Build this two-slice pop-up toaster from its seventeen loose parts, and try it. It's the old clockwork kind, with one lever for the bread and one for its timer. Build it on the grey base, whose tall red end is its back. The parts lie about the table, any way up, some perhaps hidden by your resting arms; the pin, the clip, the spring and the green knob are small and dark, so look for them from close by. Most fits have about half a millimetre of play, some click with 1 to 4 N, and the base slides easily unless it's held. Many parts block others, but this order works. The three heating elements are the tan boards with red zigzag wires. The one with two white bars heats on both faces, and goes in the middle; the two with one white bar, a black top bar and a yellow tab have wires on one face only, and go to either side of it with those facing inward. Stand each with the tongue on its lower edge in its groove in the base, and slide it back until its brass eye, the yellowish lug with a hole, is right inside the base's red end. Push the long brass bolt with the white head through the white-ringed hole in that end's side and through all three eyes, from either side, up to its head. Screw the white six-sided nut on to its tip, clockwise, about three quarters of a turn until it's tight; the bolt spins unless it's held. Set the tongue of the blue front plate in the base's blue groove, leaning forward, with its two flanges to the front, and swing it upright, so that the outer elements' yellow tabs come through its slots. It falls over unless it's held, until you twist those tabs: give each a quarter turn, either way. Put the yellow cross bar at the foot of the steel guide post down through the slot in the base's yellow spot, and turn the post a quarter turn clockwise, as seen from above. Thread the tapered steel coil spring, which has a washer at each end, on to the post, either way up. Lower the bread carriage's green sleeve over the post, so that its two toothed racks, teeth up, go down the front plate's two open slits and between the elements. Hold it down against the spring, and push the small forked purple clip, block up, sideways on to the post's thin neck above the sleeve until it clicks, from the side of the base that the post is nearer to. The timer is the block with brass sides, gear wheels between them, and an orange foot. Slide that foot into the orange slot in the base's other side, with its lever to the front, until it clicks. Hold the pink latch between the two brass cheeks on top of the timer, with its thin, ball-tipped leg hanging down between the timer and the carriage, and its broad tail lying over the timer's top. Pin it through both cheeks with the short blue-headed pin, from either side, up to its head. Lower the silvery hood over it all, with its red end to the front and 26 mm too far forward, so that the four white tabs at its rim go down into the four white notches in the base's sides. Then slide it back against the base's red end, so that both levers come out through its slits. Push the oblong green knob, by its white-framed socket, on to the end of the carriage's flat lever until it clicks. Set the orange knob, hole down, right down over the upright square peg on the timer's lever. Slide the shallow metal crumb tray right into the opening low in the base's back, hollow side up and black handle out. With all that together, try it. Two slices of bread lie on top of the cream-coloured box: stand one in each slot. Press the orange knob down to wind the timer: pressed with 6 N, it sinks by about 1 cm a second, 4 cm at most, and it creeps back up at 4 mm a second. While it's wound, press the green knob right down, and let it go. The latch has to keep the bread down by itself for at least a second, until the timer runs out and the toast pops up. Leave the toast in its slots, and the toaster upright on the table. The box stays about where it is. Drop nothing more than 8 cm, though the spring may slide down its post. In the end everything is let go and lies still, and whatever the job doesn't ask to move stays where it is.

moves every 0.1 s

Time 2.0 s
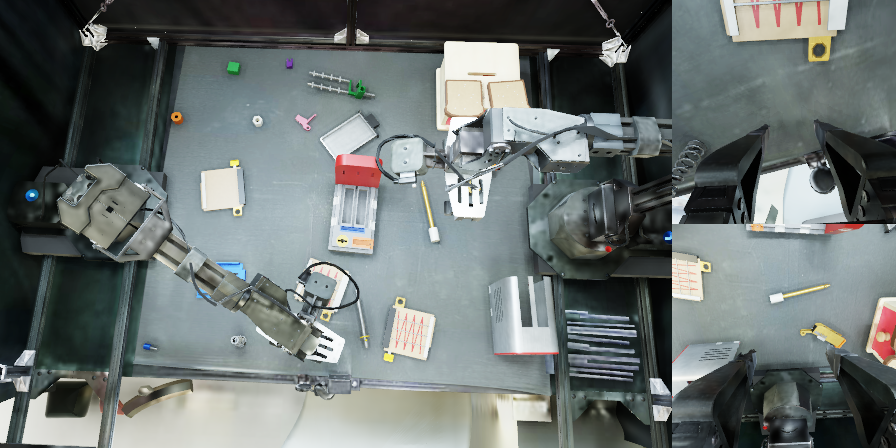C575 R541700317494600500505500600061 L478754258498600503593502464039

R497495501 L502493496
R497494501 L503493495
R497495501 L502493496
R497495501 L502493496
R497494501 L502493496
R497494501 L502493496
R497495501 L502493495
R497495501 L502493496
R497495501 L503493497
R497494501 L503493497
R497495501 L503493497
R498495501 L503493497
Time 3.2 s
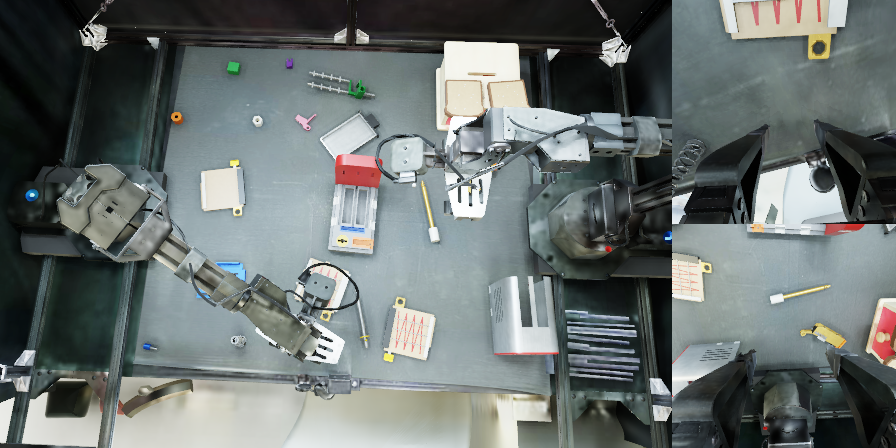C575 R541699317494600500505500600061 L478754258499600502593502464039

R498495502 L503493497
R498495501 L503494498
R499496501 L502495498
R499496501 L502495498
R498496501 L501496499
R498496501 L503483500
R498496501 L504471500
